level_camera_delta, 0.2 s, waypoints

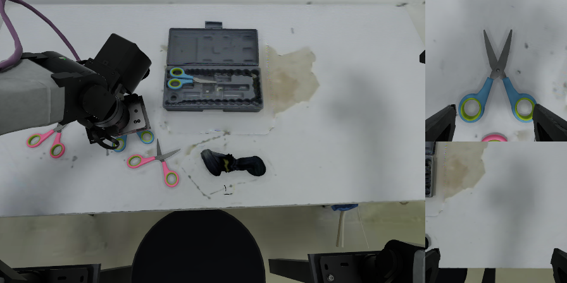R 343 256 243, -2 90 44, 100 0 4, 90. L -178 487 254, -12 94 32, 95 2 30, 62. Camera 549, 2 91 41, 100 -3 0

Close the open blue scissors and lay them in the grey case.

L500504508500500500499
